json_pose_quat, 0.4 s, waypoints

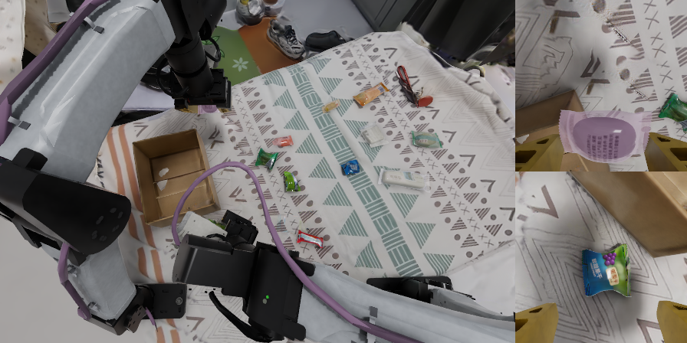R 133 127 80, 24 42 -87, 89 -45 3, 65. L 407 147 152, 5 -1 -100, -1 -100 1, 52. Camera 138 48 551, 29 -1 -96, -2 -100 1
{"right": {"position": [0.133, 0.127, 0.080], "rotation": [0.119, -0.823, -0.509, -0.222], "gripper": 0.065}, "left": {"position": [0.407, 0.147, 0.152], "rotation": [0.007, 1.000, -0.003, 0.026], "gripper": 0.052}}

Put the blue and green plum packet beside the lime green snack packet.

{"right": {"position": [0.144, 0.137, 0.090], "rotation": [0.131, -0.831, -0.478, -0.252], "gripper": 0.064}, "left": {"gripper": 0.050}}
